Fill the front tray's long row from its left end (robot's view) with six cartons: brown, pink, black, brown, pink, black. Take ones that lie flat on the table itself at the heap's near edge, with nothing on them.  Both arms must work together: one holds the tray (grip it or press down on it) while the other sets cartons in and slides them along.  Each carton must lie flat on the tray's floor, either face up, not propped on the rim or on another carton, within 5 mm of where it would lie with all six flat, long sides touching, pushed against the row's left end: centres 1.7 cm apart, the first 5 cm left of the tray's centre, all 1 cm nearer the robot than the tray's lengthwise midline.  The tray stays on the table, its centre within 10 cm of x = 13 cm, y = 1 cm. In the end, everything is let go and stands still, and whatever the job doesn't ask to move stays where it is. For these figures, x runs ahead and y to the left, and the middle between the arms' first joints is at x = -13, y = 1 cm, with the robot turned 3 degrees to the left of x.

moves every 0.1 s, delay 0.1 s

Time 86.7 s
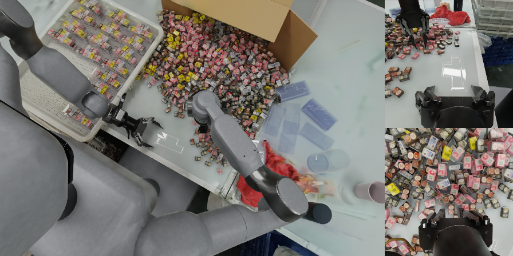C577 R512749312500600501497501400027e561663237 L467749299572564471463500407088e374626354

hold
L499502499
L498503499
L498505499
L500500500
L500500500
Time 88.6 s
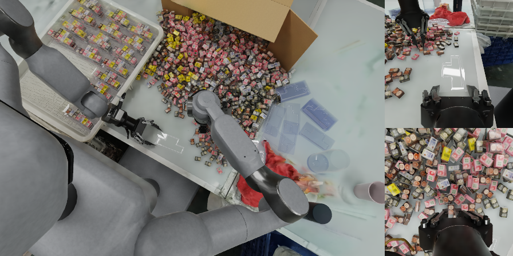C577 R512748311500600501497501400015e561662237 L466748299572564471463500407066e375625355

R500500500499500500506 L500500501500500500506
R500494500
R500488500
R493482498500495501500
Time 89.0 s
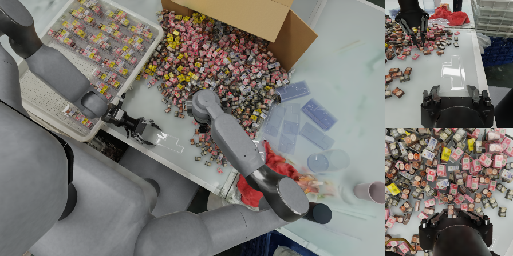C577 R512746311500600500497500400015e561661238 L466748299572564471463500407066e375625355

R487478496499490502500
R475482492498480504500 L500500500
R464487489497473505500 Le508498502
R454494484496467506500 Le510497502
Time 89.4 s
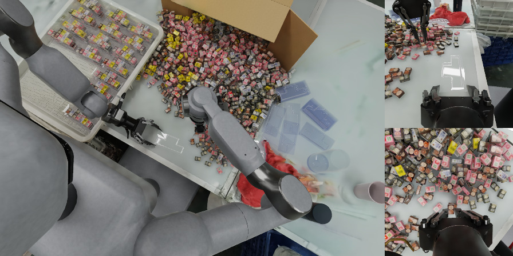C577 R502739307495600495524497403015e561659242 L466748299572564471463500407066e375624355

R451497483496462507500 L500501500
R450499481495461508500
R451499482495462507500
R456500484496466506500
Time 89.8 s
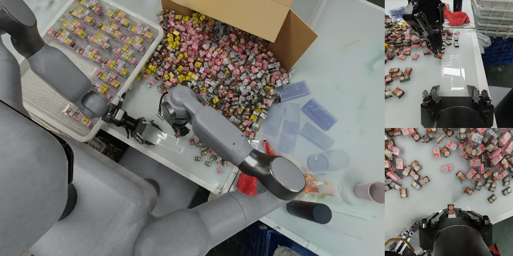C577 R480738299489598484573497432015e557658254 L466748299572564471463500407066e377624355

R461501486496469505500
R474508491497478503500e484504523
R483514494498486502500 Le508498502
R493514497498494501500 Le509497502
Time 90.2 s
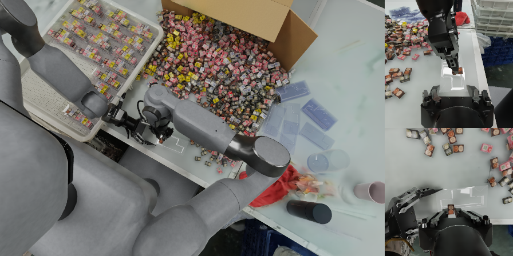C577 R468741295490597477592500461015e551658264 L466748299572563471463500407066e378624355

R498510499
R501504501e502491505
Re502490505
hold
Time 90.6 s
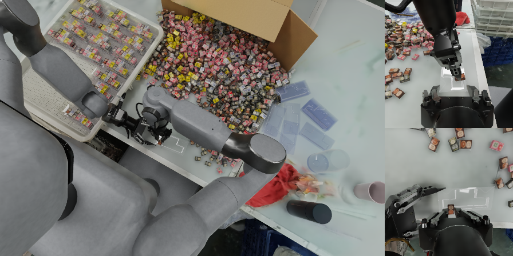C577 R467743295490596475593500463015e550658266 L466748299572564471463500407066e379623356

hold
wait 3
R501502502
R501503503501499500500
R501504502
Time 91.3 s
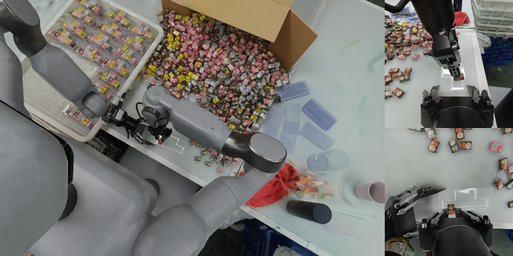C577 R468744296490597476593500463015e550657266 L466748299572564471463500407066e380623356

R500504500e500493505
R500505500e500492506
R502504502
R502503503
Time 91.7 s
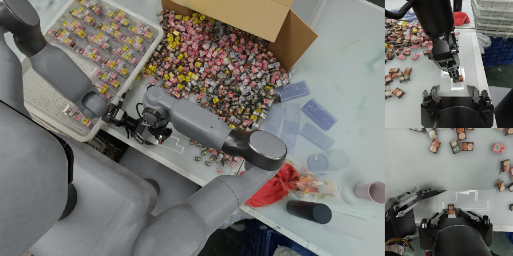C577 R468745296490597476593500463015e550656267 L466748299572564471463500407066e380623356

R502502504
R501502503502500499500
R500503502503500498500
R498503501509500497500
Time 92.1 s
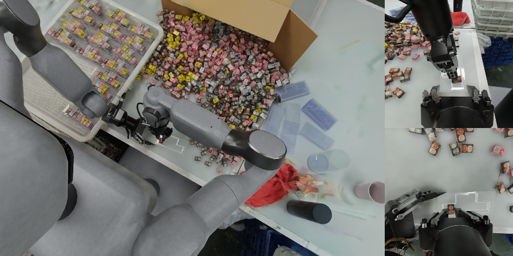C577 R468746297492597478593500463015e550655268 L466748299572564472463500407066e380623356

R497502501513500495500e503492502
R496501498514499495500e501489506 L499500497
R496501498514498495500 L499500497
R497500497508499497500 L499500497
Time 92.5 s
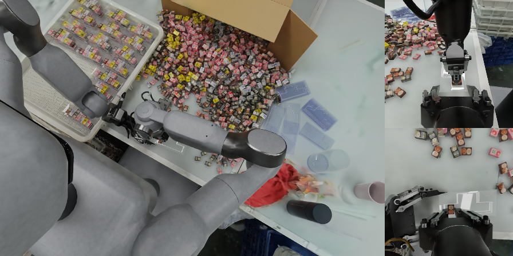C577 R467747298500600499593500463015e550654269 L467748300572564472463501407066e380623356

R497500497 L499500497
L499500498
L499500498
L499500497
L499500498
L499500498
L499500498
R500500499499500500514 L499500498
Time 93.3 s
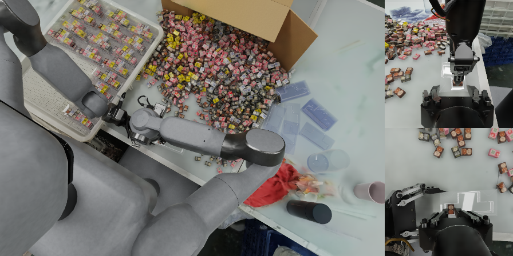C577 R466747297500600501593500463015e550653269 L466748300572564472463501407066e380623356

R500500499499500500505 L499500498
R501499501e500488507 L499500498
R501499501e501485508 L499500498
R502493503 L499500498
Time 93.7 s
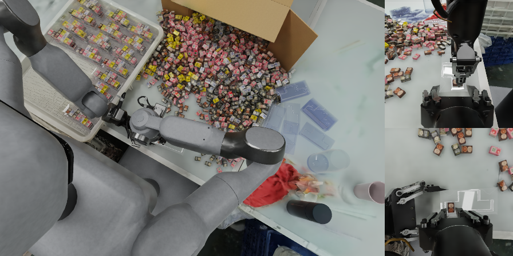C577 R466747297500600500593500463021e550651270 L466748300572564472463501407066e380623356

R500488500 L499500498
R505482504501494501500 L499500498
R512479507501489501500 L499500498
R523483512500481500506e514463498 L499500498
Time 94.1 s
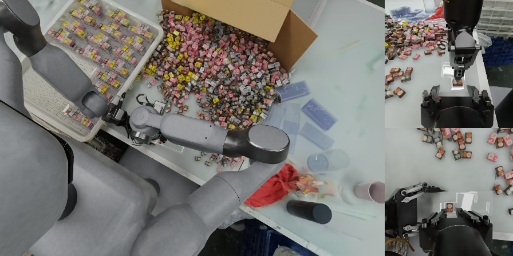C577 R469741298500600500596500472020e552645270 L466748300572564472463501407066e380623356

R530489517500473500506e515459496 L499500498
R542495522500467499500 L499500498
R547498523500463499500 L499500498
R548499523500463499500 L499500498
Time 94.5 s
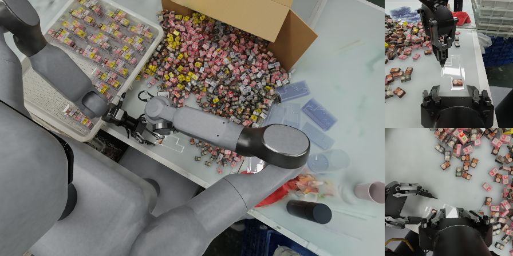C577 R484739307499600501596501527026e555625270 L466748300572564472463501407066e380623356

R547499522499463500500e460366538 L499500498
R557496522499460497500e449378534 L499500498
R569496521498458495500e460411517 L499500498
R562499515498466495500e469442511 L499500498
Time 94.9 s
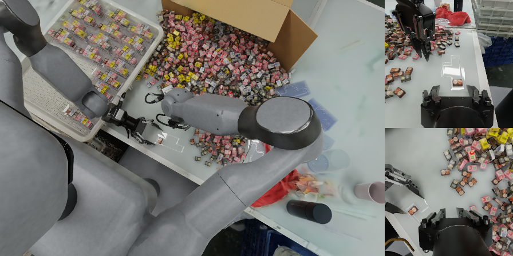C577 R493740314497600503578501562026e549603276 L466748300572564472463501407066e380623356

R550504509497476496500e475465510 L499500498
R526506505498492497500 L499500498
R508505501 L499500498
R503502499e490493505 L499500498
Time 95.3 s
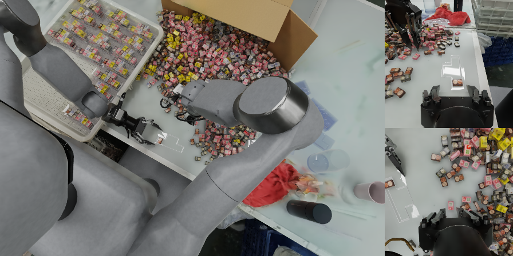C577 R504743317500600500563500578026e542593279 L466748300572564472463501407066e380623356

R503499499e491491504 L499500498
R504497500
R503497500 L499500498
R503497500
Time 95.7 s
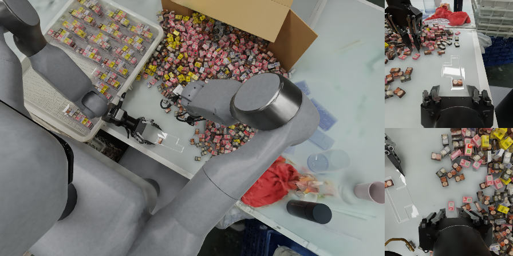C577 R505743317501600500563500578026e540592280 L466748300572564472463501407066e380623356

R503497499
R502498500
hold
hold
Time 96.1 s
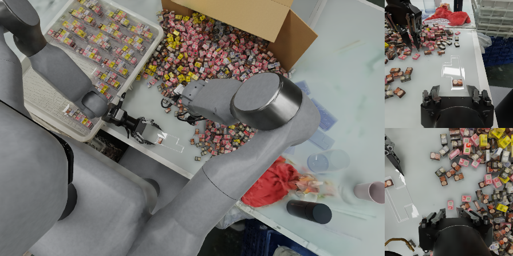C577 R505742317500600500563500577026e540592281 L466748300572564472463501407066e380623356

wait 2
R498504502
R496507503
R497511502
R499513501
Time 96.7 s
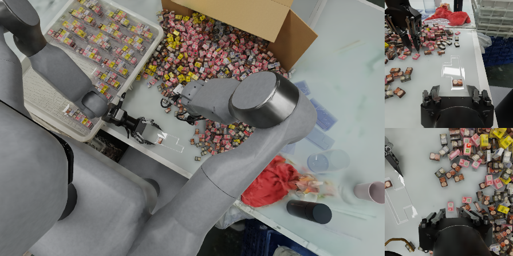C577 R504745318500600499563500577026e539593282 L466748300572564472463501407066e380623356

R500511500e494504507
R500507500e494501506
R501503500501500500485
R501501500501500500485
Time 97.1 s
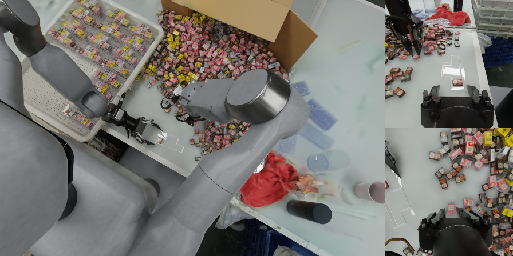C577 R504748318500600500563500577022e538595284 L466748300572564472463501407066e380623356

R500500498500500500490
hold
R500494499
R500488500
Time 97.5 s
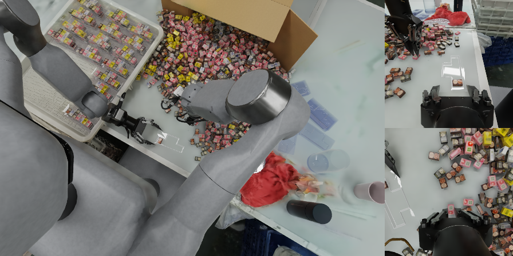C577 R504747318500600500563500577015e538594283 L466748300572564472463501407066e380623356

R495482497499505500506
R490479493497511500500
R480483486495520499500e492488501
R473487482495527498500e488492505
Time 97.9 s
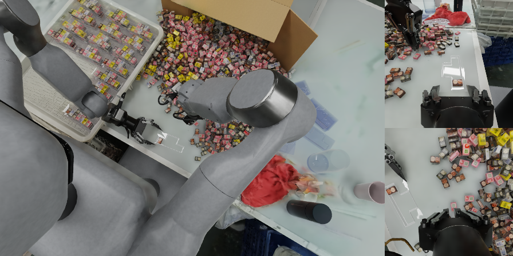C577 R500740315501600496577502563011e537591282 L466748300572564472463501407066e380623356

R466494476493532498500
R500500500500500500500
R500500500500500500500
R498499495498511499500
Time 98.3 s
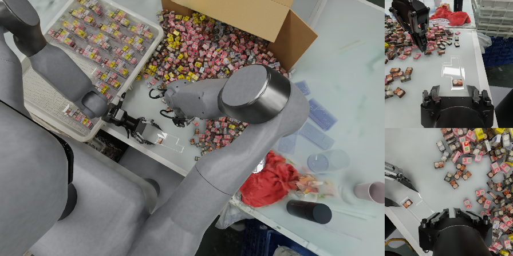C577 R495738310501600491590503544011e535590283 L466748300572564472463501407066e380623356

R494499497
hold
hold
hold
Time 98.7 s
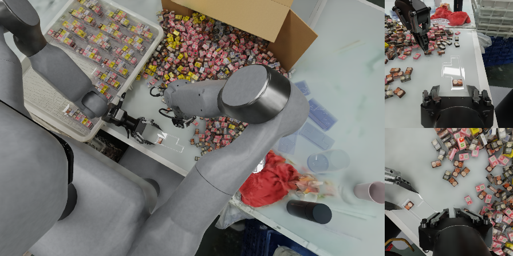C577 R494738309501600490591503542011e535590283 L466748300572564472463501407066e380623356

hold
R506508504501493501515
R512516508503485501515
R521512510504478501510
R525504513505473502500
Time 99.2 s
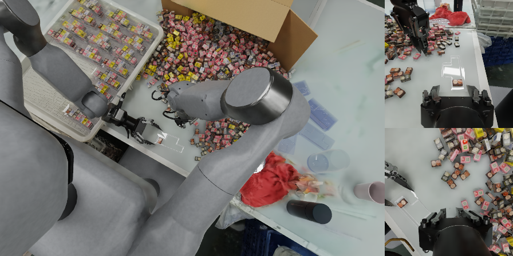C577 R498742313501600495579503562025e537592283 L466748300572564472463501407066e380623356

R523501513504478501500e499490496
R518500509503483500500e494489500
R510499505502491500500
R505500501
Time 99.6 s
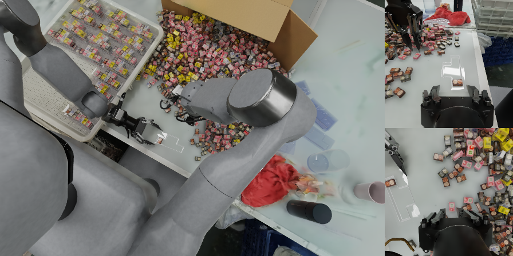C577 R505742317500600500560500580025e538590281 L466748300572564472463501407066e380623356

hold
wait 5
R500503500
R499505500
R498506501
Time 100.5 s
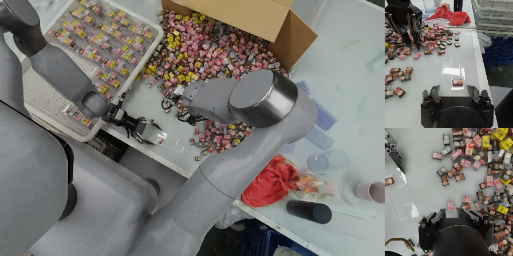C577 R505744317500600500561500579025e538591282 L466748300572564472463501407066e380623356

R498506501
R498504501
R499504501
R499505501
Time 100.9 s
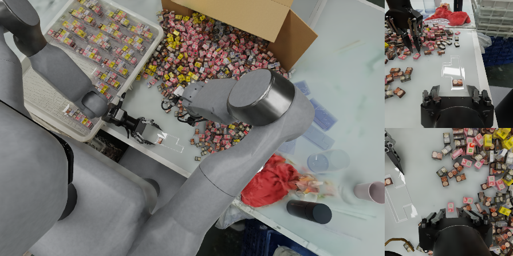C577 R505745317500600500561500579025e538593283 L466748300572564472463501407066e380623356

R499506500
R500506500
R500505500
R500504500
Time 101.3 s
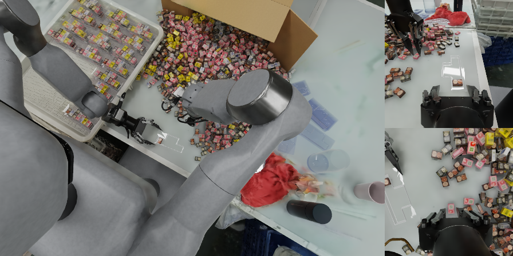C577 R505747317500600500561500579025e538594283 L466748300572564472463501407066e380623356

R500502500
R500501500500500500485
R500500501500500500485
R500500500500500499490
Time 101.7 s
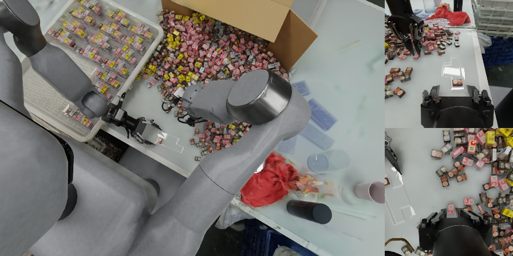C577 R505748317499600500561500579015e538595284 L466748300572564472463501407066e380623356

hold
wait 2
R499500500500500500506
R499494500
R499488500
